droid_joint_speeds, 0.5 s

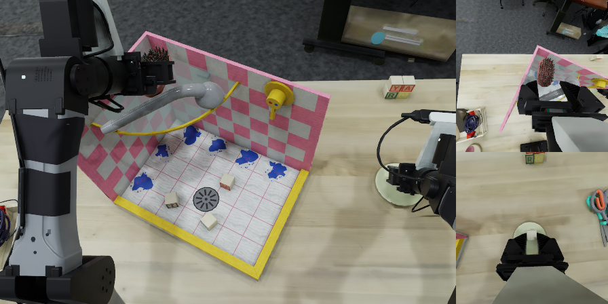R joints -16 95 53 -14 -6 -11, 403 -343 41, 57 -5 -82, -7 -100 2, 28. L joints 0 102 130 -73 8 -1, 452 226 350, 69 -13 -72, -7 -99 11, 73. Camera 8 7 843, 49 9 -87, 5 -100 -7

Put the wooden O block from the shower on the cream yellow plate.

[0.00, 0.10, 0.06, 0.01, 0.01, -0.01, 0.81, 0.00, 0.00, 0.00, 0.00, 0.00, 0.00, 0.22]
